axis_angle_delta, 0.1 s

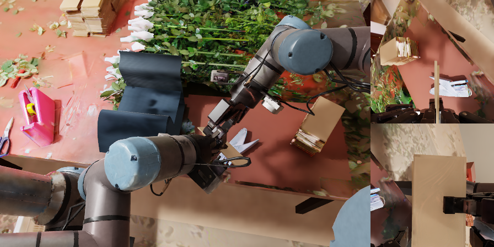R 353 25 184, -56 52 -64, -49 42 77, 88. L 313 3 194, 48 -43 -76, -57 51 -64, 5. Camera 71 2 757, 46 16 -87, 16 -98 -9

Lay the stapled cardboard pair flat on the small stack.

right position: -0.4 0.1 -0.3; rotation: 0.31 -0.95 0.01 0.1
left position: 0.0 0.0 0.0; rotation: 0.02 -0.91 0.42 0.1; gripper: 0.0
